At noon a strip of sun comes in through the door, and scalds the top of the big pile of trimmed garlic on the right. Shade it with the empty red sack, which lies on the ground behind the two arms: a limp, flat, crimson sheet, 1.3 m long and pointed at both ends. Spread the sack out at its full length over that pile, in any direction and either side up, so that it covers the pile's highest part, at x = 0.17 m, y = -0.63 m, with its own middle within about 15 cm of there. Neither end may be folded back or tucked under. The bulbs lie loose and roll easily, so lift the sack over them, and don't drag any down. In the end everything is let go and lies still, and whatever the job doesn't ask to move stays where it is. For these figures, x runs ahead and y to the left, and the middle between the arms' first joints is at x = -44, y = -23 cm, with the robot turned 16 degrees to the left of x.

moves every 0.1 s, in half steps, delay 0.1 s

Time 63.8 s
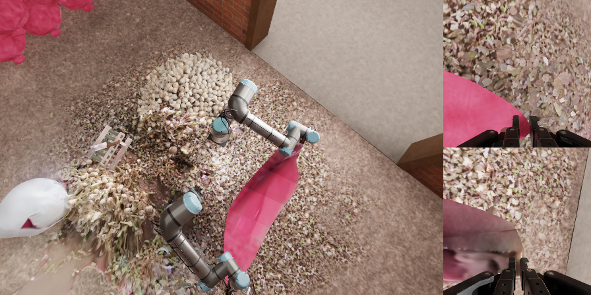C576 R652895373519592535545460580009 L513896126480591463456458421016

R502454487504504495492 L488486548
R501462490 L490490540
R501462490 L489490538499504503490
R501462490503504496492 L487490539
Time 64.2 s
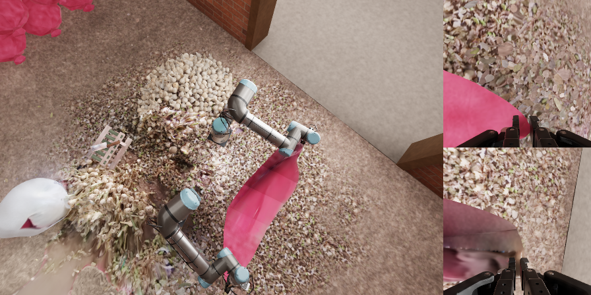C576 R652890372521591537546458578009 L512894132479590462455456422016

R500460488 L487488542499504503490
R500458488503504496492 L486488545
R502456487503504498492 L487488546498504501490
R502456487503504498492 L487488546498506501490
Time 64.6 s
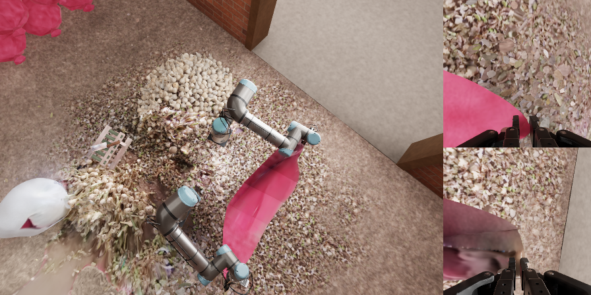C576 R652886370522590538547456577009 L511893137477590462454456423016

R502456487503504498492 L487488546
R500456488503506496492 L487488546498506501490
R501462490503504496492 L490490540
R500462491503504496492 L488490541
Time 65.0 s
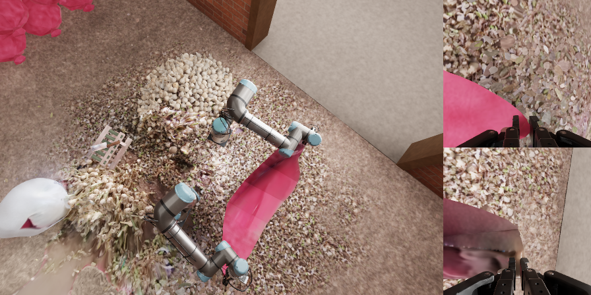C576 R652882369523589539548455575009 L509891142476589462452455425016

R500462488503504496492 L488490541498504501490
R500462488503504496492 L488488544
R500460488503504496492 L488488544498504501490
R499458487503506496492 L487488546499504503490
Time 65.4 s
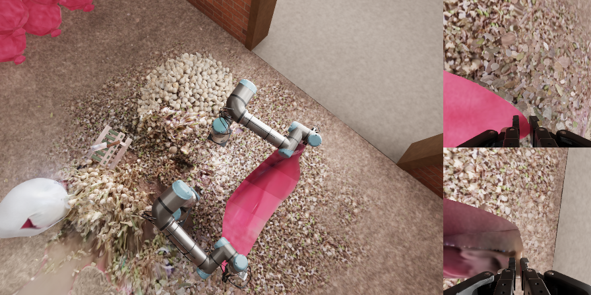C576 R652878368525588539549453574009 L508889147475589462451454426016

R499458487503506496492 L487488546499506503490
R499456487503506496492 L487488546499506503490
R499456487503506496492 L487488546497506502490
R500464491 L489490538
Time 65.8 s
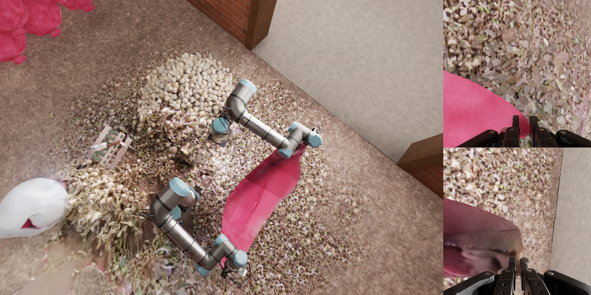C576 R653874366527588540550452572009 L506887153474589462450453427016

R500464491503504498492 L489490538
R499464489 L488490541498504501490
R499462489503504496492 L488490544
R499460487503504496492 L487488546499504503490
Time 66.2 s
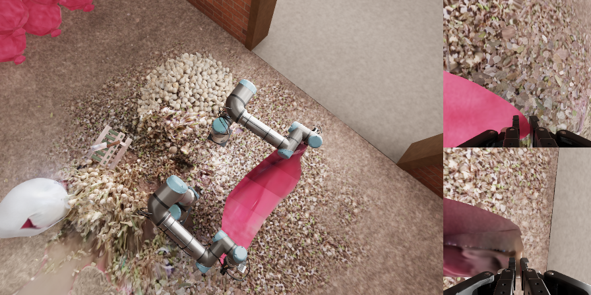C576 R653870365528587541551451571009 L505886157473588461449453428016

R499460487503504496492 L487488546
R499458487503506496492 L487488546499506503490
R499458487503506496492 L487488546499506503490
R499458487503506496492 L487488546498506501490
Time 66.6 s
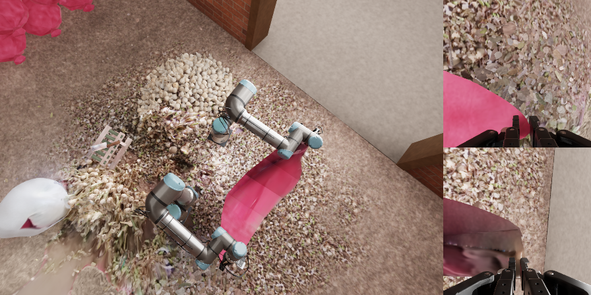C576 R653866363530586541552449569009 L503884163471588461448452430016

R499464489503504496492 L489492538
R499464489 L490492540498504501490
R498464488503504496492 L488492541
R498464488503504496492 L488490544499504503490
